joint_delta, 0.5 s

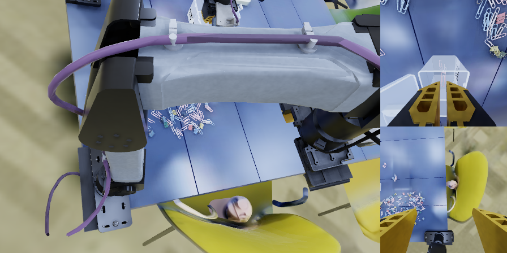R joints -13 77 96 -83 -6 -11, 276 -353 304, 46 1 -89, 0 -100 -2, 93. L joints -24 116 91 -65 0 69, 352 153 71, 1 0 -100, -100 6 -1, 6. Camera -91 -434 626, 43 34 -84, 90 -22 38

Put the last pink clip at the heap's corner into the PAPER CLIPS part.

L500509499501498501498
